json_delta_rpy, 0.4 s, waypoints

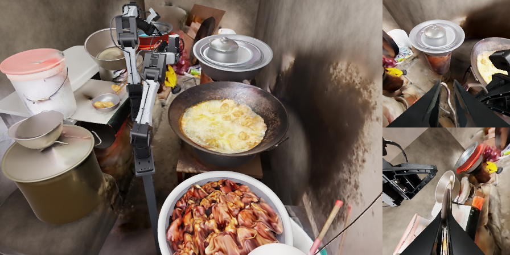R 177 455 375, -34 94 -10, 60 13 -79, 7. L 182 533 432, 81 18 -56, 19 -98 -4, 24. Camera 33 -1008 948, 17 76 -63, 98 -22 0

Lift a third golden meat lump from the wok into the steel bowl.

{"right": {"position": {"x": -45.0, "y": 30.1, "z": -4.7}, "rotation": {"roll": 5.0, "pitch": 1.4, "yaw": 1.8}, "grip": 0.00}, "left": {"position": {"x": -51.6, "y": 22.2, "z": -66.2}, "rotation": {"roll": -7.7, "pitch": 1.2, "yaw": 2.7}}}
